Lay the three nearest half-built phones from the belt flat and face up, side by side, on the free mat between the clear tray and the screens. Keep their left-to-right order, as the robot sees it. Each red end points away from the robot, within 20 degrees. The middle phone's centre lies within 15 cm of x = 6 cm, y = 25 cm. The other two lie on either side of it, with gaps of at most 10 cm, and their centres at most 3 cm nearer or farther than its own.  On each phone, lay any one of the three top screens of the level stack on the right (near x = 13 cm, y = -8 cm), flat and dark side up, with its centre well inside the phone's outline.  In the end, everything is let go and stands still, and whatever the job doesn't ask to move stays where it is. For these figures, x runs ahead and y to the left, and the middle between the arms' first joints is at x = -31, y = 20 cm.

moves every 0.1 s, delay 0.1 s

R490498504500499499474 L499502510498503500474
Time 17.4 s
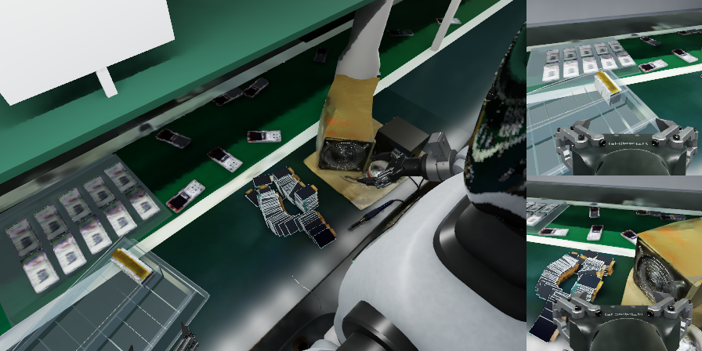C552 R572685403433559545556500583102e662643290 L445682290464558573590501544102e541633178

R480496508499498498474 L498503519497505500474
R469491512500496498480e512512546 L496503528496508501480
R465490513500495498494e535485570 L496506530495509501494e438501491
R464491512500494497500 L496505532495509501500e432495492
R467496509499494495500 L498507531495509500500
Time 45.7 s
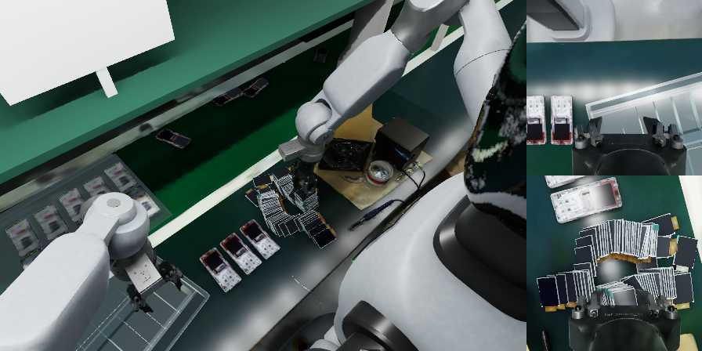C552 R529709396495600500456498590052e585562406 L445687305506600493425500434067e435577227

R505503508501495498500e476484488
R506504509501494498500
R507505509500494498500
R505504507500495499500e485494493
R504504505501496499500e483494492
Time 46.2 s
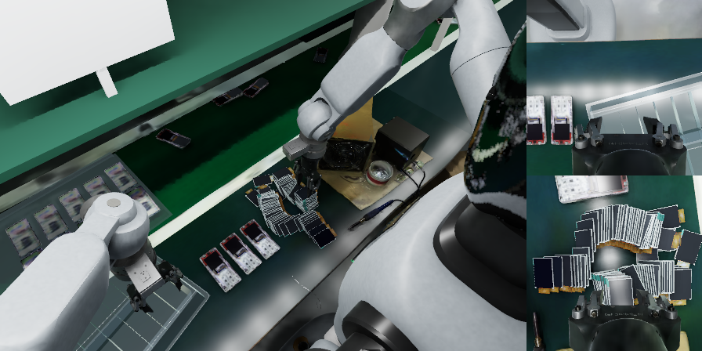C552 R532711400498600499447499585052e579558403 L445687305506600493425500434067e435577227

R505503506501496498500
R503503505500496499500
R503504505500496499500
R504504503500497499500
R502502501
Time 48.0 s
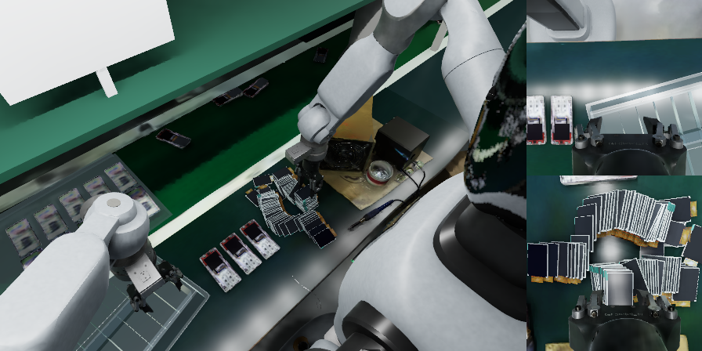C552 R534716402500600500441500581052e573560402 L445687305506600493425500434067e435577227

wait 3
R500500500500499500495
R500500500500499500495
R500500500500500500492
R500500500500500500492
R500499500500500500492
R500500500500500500492
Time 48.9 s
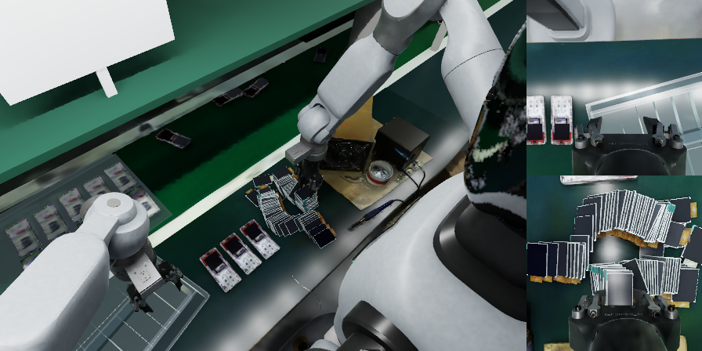C552 R534716402500600500441500581043e573560402 L445687305506600493425500434067e435577227

R500500500500500500492
R500500500500500500495
R500500500500500500495
R500500500500500500506
hold
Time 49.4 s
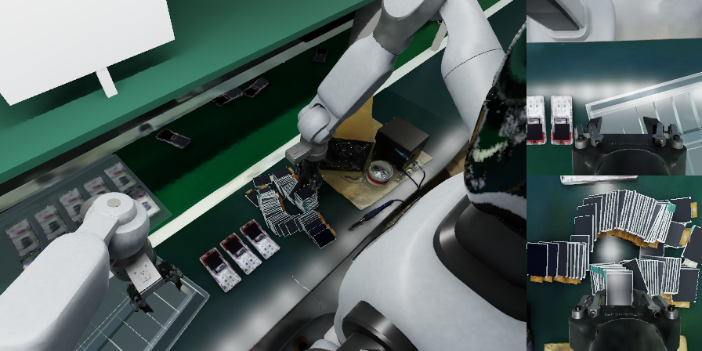C552 R534716402500600500441500581042e573560402 L445687305506600493425500434067e435577227

hold
hold
R499499500500500500514
R498499499500500500508
R499499499500500500505
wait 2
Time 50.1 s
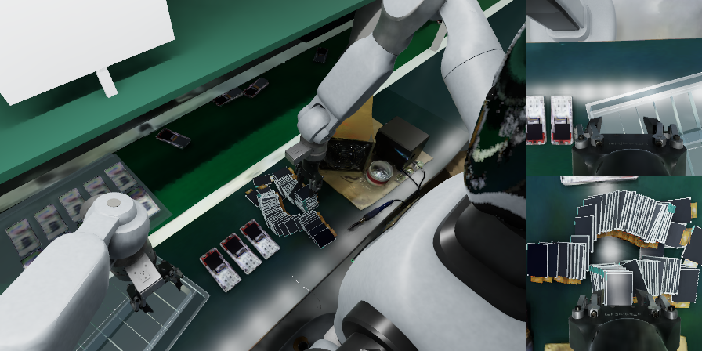C552 R534716402500600500441500581050e573560402 L445687305506600493425500434067e435577227

hold
R499499500500500500495
R499500500500500500495
R499500500500500500492
R500500500500500500492
R500500500500500500492
R500500500500500500492
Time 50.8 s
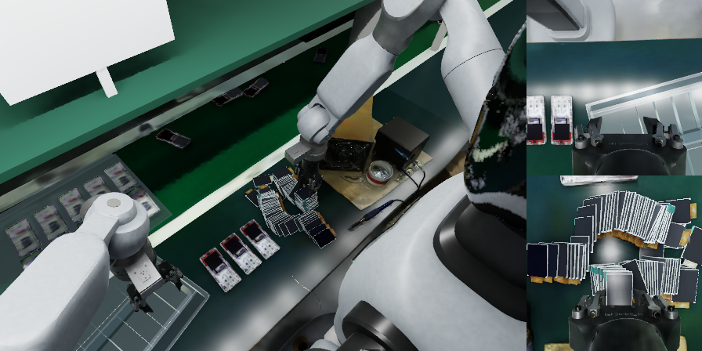C552 R534716402500600500441500581042e573560402 L445687305506600493425500434067e435577227

R500500500500500500495
R500500500500500500495
R500500500500500500506
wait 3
R500496500
R500492500
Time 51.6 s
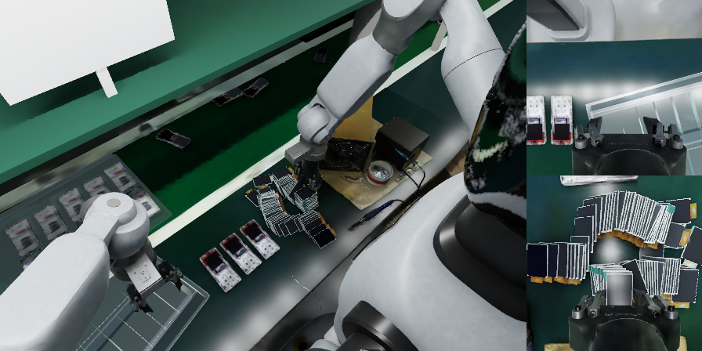C552 R534716402500600500441500581042e573559401 L445687305506600493425500434067e435577227

R500483500
R501476500
R501483501
R501494501
R503500499
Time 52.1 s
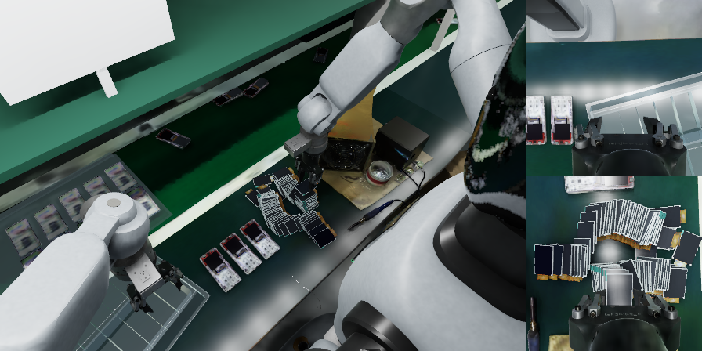C552 R533708402500600500440500580042e576554400 L445687305506600493425500434067e435577227

R503501499
R502501500
R502500500
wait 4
R496500497500504500500
R492500493500507500500
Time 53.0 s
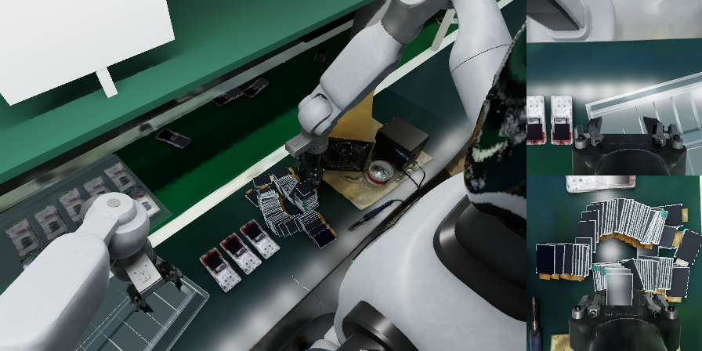C552 R534708402500600500442500581042e576554400 L445687305506600493425500434067e435577227

R485499486500512501500
R482499482500516500500
R480500479499517500500e483502495
R479501479500517501500e478500492
R479501482501516500500
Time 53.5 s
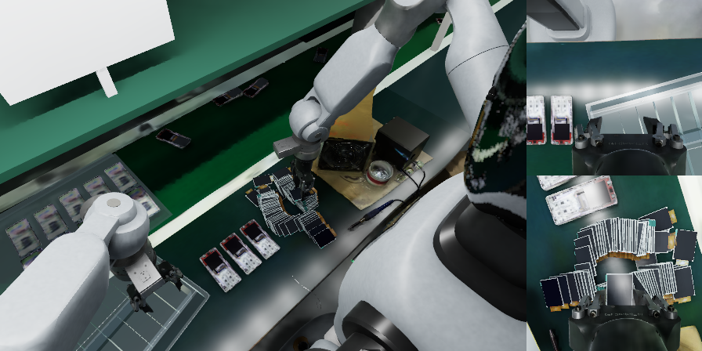C552 R527708395500600500466500594042e573555399 L445687305506600493425500434067e435577227

R481502480500516500500
R478502480500516500500
R479502481500517500500e480503493
R478502481500517501500e479503492
R478502482500516501500
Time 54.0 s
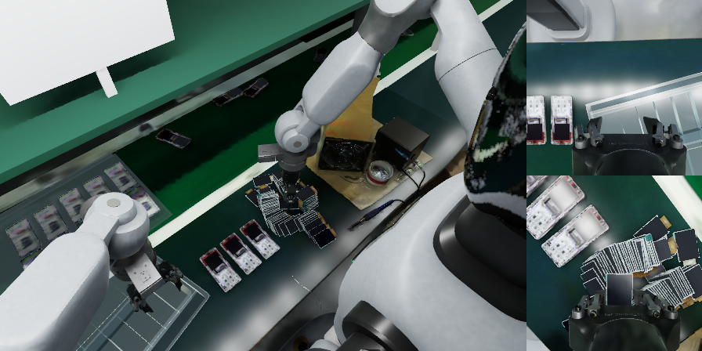C552 R518708386500600500499500600042e565557397 L445687305506600493425500434067e435577227

R478502481500516500500
R477502481500517500500
R477502481500517501500e494517505
R478502482501517501500e500522510
R478503480499518501500
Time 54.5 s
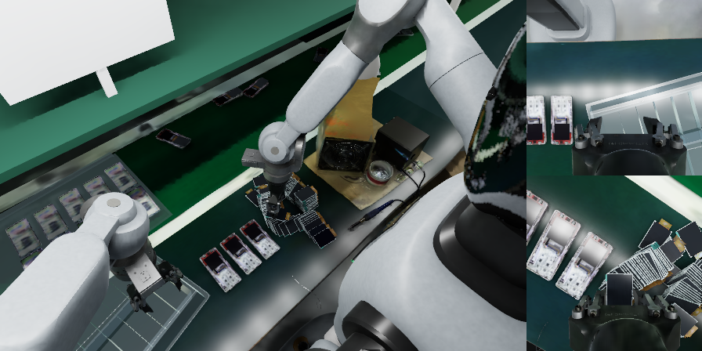C552 R508709377501600501530499595042e559562396 L445687305506600493425500434067e435577227

R478503480499517501500
R479505483500517501500e517555525
R481507482500517501500e534585536
R483514481497520502500
R485515482497518502500
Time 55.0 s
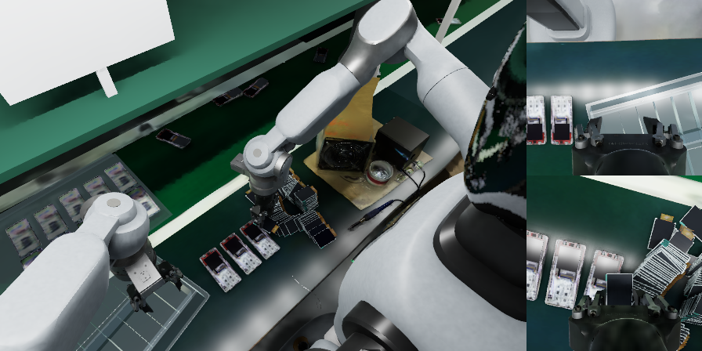C552 R500712370501600502558498581042e564583405 L445687305506600493425500434067e435577227

R491510490499511501500e508543503
R495510494499507500500e508535501
R495510496499506500500
R497511498499506500500
R497508499500504501500e508527499
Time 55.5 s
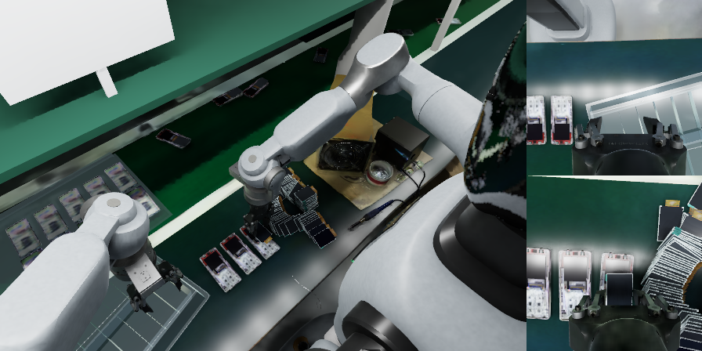C552 R497717366501600500571499570042e568603406 L445687305506600493425500434067e435577227

R497507497500503501500e510532499
R498508495499504500500
R497507497499504500500
R497506499500504500500e505521497
R498505498e507523497
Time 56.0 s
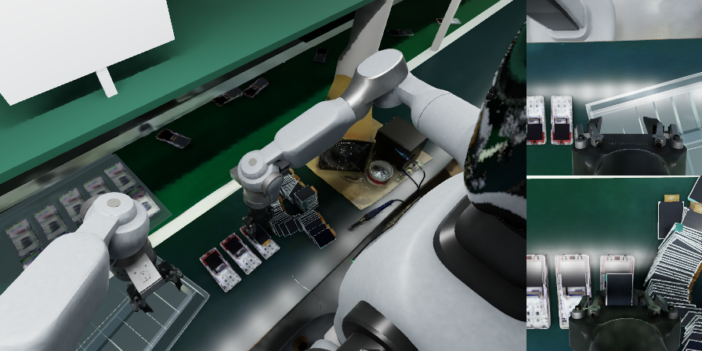C552 R496720366501600501575499566042e571611406 L445687305506600493425500434067e435577227

R499503497
R498501500
hold
hold
hold
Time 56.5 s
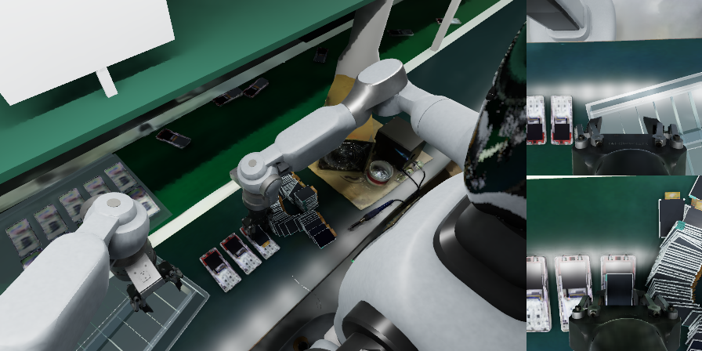C552 R496721366501600500576499564042e572616405 L445687305506600493425500434067e435577227

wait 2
R500500499500500500514
R500501499500500500510
R500501499500500500507
Re503506499
R502487502500494500500e507500502
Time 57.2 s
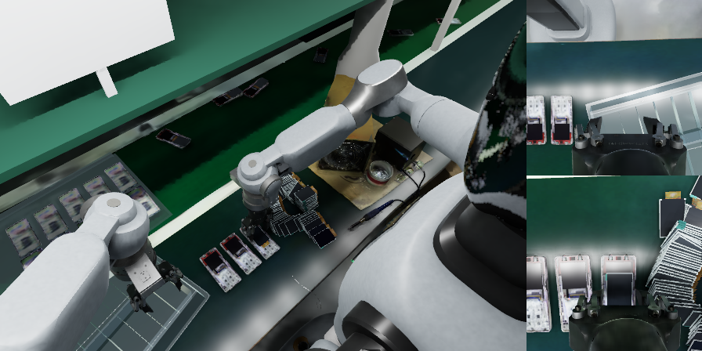C552 R496722366500600501576499564051e572616405 L445687305506600493425500434067e435577227

R504475503499488500500
R505471509500484501500
R507474510501482501500
R512481513501481501500
R515487515500481500500
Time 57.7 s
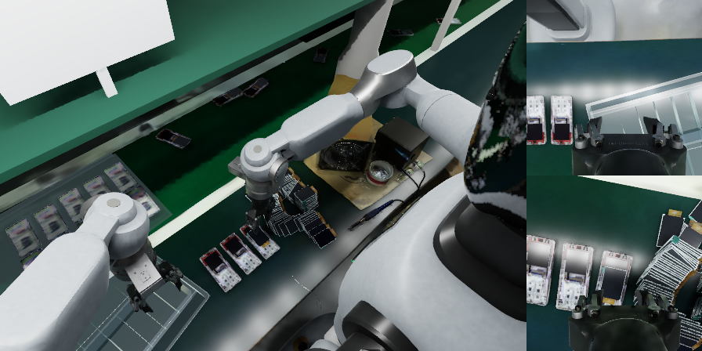C552 R499711368500600500558500582051e576610408 L445687305506600493425500434067e435577227

R520493519500482500500
R520496521501482500500e507450507
R523499521501481500500e486408500
R524497528503480499500
R527498531504481498500
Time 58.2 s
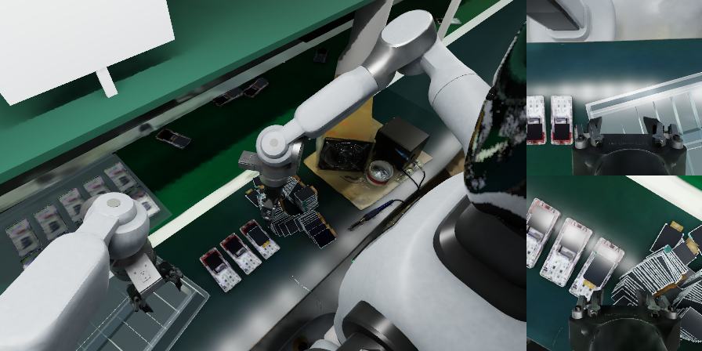C552 R507709375498600498527503596051e579589410 L445687305506600493425500434067e435577227

R526499527503481498500
R526500524502481499500e494460487
R525500523501481499500
R525500522501481499500
R524500521500482499500e507483496
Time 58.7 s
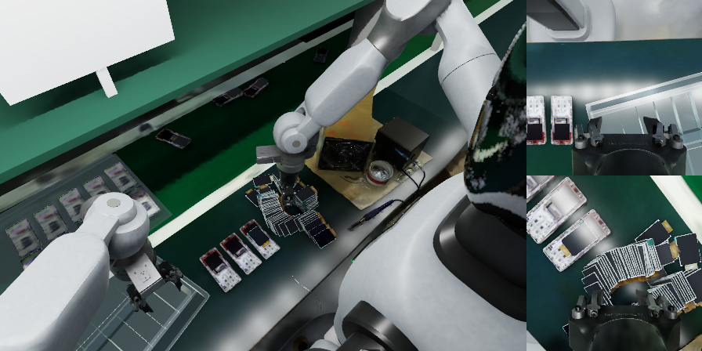C552 R518709387499600500492500600051e575566405 L445687305506600493425500434067e435577227

R523501520500482499500e501480493
R522501522501482500500
R522503520501482500500
R520505517500484500500e492485491
R513504511500489500500e485486489
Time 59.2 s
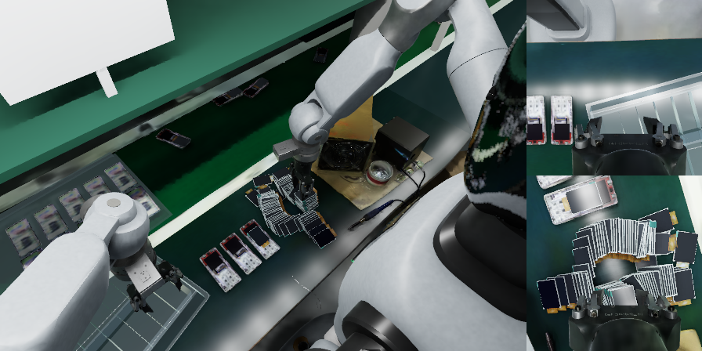C552 R528710396499600500460500592051e578560403 L445687305506600493425500434067e435577227

R510505511501491499500
R508507509501491500500
R507509507501492500500
R506508504500494499500
R504506503500495499500
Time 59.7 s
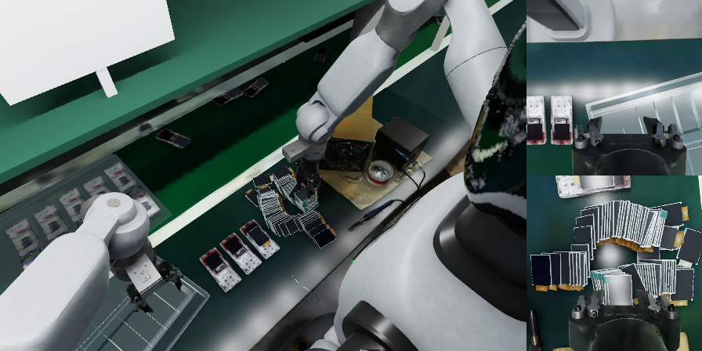C552 R533713400500600500446500584051e574557401 L445687305506600493425500434067e435577227

R503505504500496500500
R502506501
R502507501
R501507500
R500506501
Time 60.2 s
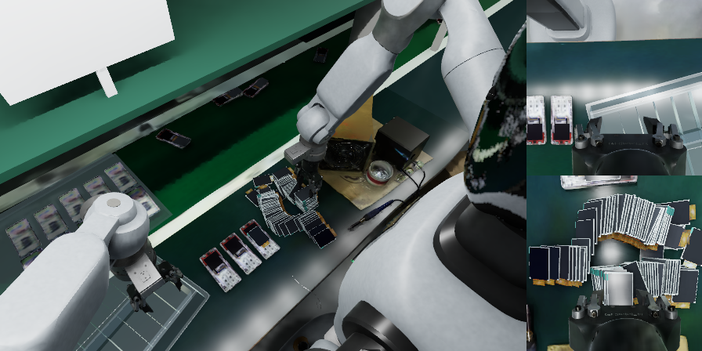C552 R534715401500600500442500581051e573559401 L445687305506600493425500434067e435577227

R500503501
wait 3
R500501501
R501502501
R501502500500499500495
R501501500500500500495
R501500500500500500492
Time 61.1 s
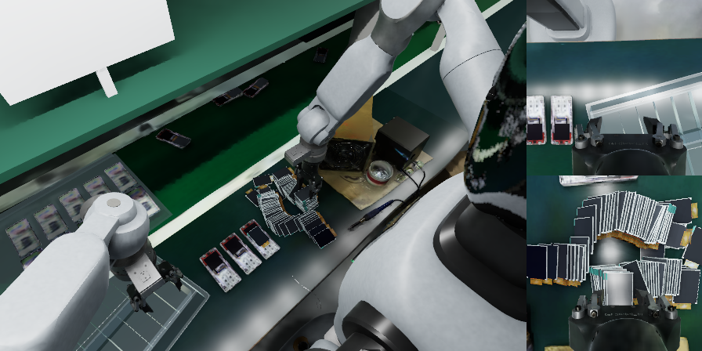C552 R534717402500600500441500581049e572560401 L445687305506600493425500434067e435577227

R501500500500500500492
R501500500500500500492
R500500501500500500492
R500500501500500500492
R500500501500500500495
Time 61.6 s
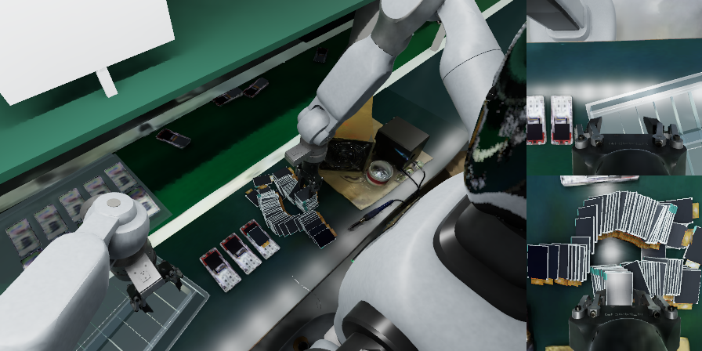C552 R534717401500600500441500581042e572560401 L445687305506600493425500434067e435577227

R500500501500500500495
R500500501500500500506
hold
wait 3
R499500499500500500514
R499499499500500500508
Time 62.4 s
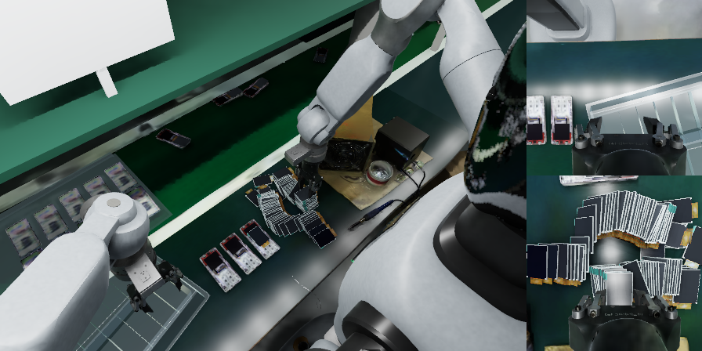C552 R534717402500600500441500581043e572560401 L445687305506600493425500434067e435577227

R499499498500500500505
R499500498
R500500498
R499499498
R499500498
R499500498
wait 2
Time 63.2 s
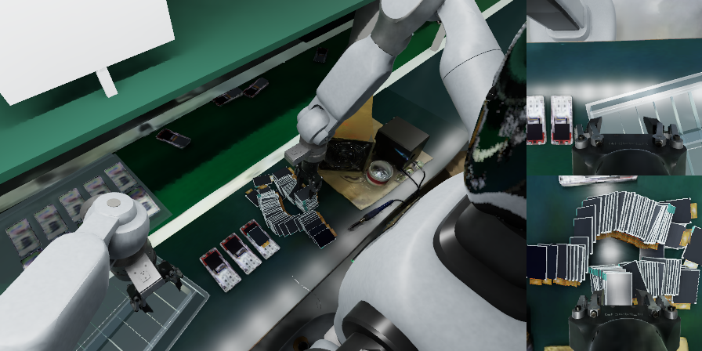C552 R534717402500600500441500581050e572560401 L445687305506600493425500434067e435577227

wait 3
R500500500500500500495
R500500500500500500495
R500500500500500500492
R500500500500500500492
R500500500500500500492
R500500500500500500492
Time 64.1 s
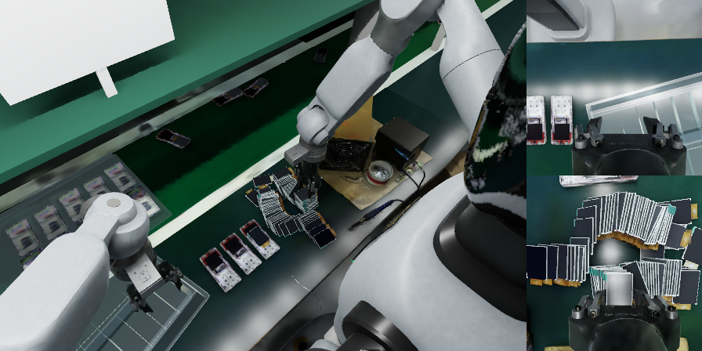C552 R534717401500600500441500581042e572560401 L445687305506600493425500434067e435577227

R500500500500500500495
R500500500500500500495
R500500500500500500506
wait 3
R500496500
R500492500
R500482500
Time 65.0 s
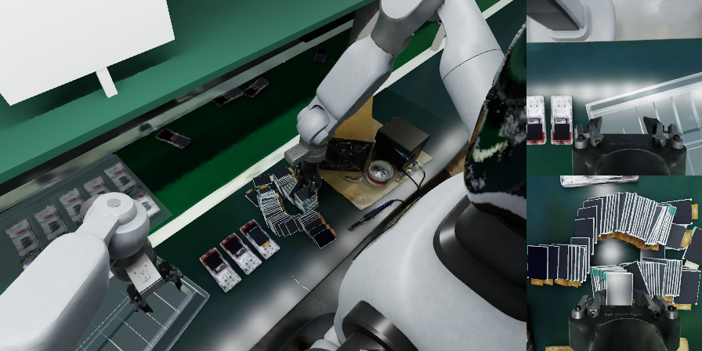C552 R534716401500600500441500581042e572559401 L445687305506600493425500434067e435577227

R500474501
R500482502
R501493503
R502499501
R502499501
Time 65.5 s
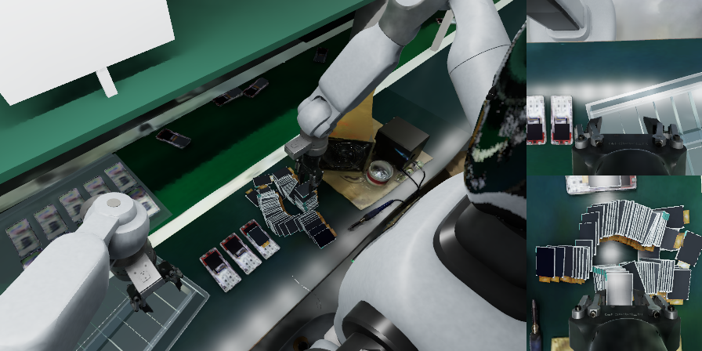C552 R533709401500600500441500581042e574554399 L445687305506600493425500434067e435577227

R501499502
R501499502
R501500502
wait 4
R494499495500504500500
R489498490500508500500
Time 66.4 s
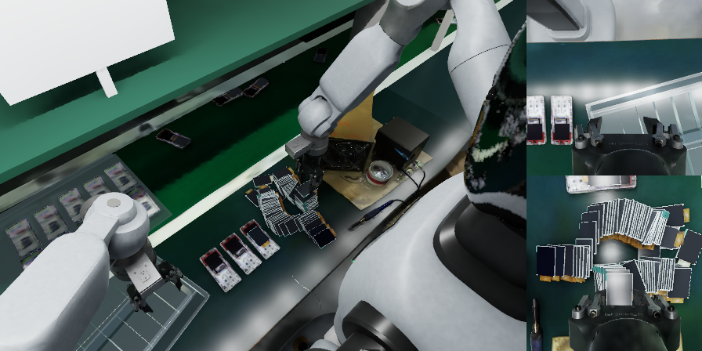C552 R534709401500600500443500582042e574554399 L445687305506600493425500434067e435577227

R479497480500513501500
R474498474500517500500
R471499469499517500500e478504494
R470501470499517500500e474503491
R472501473500517500500
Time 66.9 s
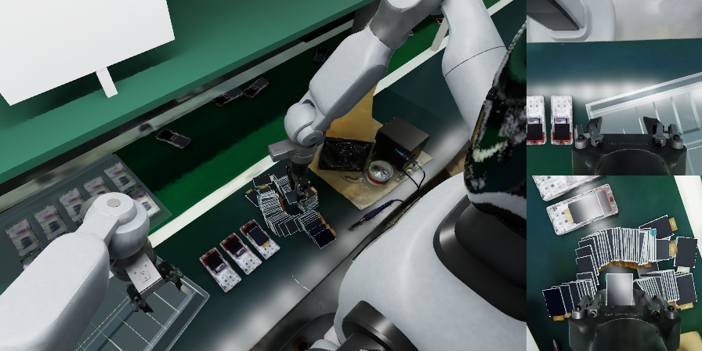C552 R523708392500600500469500595042e570556399 L445687305506600493425500434067e435577227

R472502473500517500500
R471502472499517500500
R470502471499517500500
R471502472500518500500e477509491
R471503472500518501500
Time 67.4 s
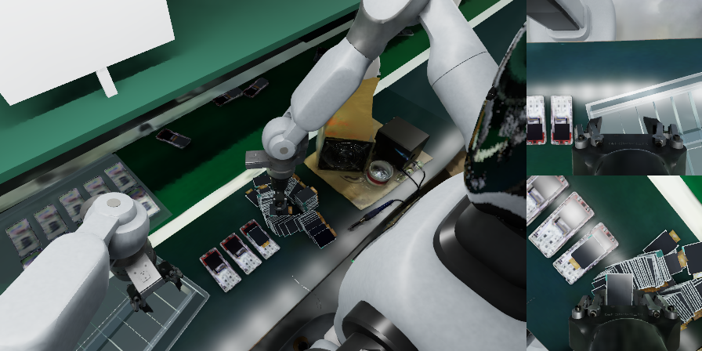C552 R510708379501600500502500600042e560560396 L445687305506600493425500434067e435577227

R481502482500509501500
R481502482500509500500
R476502478500516500500e493523506
R469502471500518501500e494531508
R470502469498519501500
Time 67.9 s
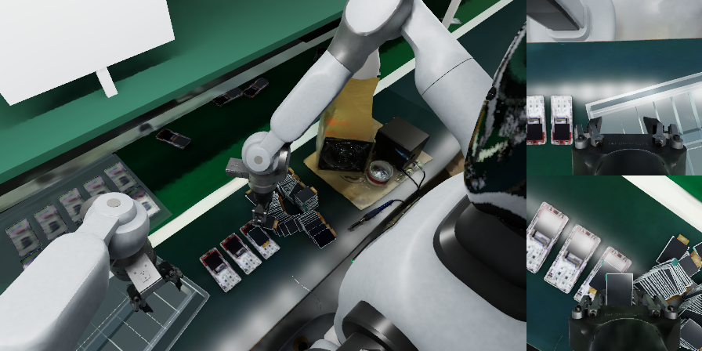C552 R499709370501600502529498596042e553567394 L445687305506600493425500434067e435577227

R470503471499518501500
R470504470499518501500
R475510469496520501500
R478511473496518501500e502563499
R486510482497512501500
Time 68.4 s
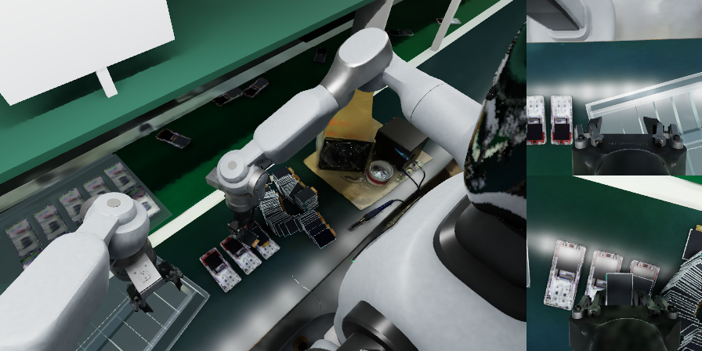C552 R486711358501600502558498581042e556598401 L445687305506600493425500434067e435577227

R492511489499508501500
R495512493500506501500e503532496
R497513494500505500500e507538496
R498512492498505500500
R497508495499504500500
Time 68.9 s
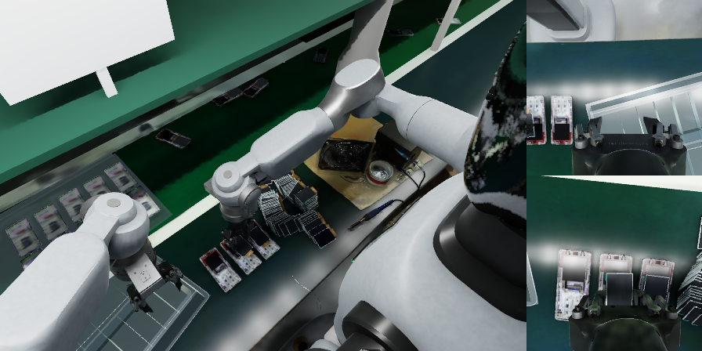C552 R483717355500600501568499573042e557614399 L445687305506600493425500434067e435577227

R497506496499503500500e505521496
R497506495e506524495
R499508494498503500500
R499507497499503500500
R498504498
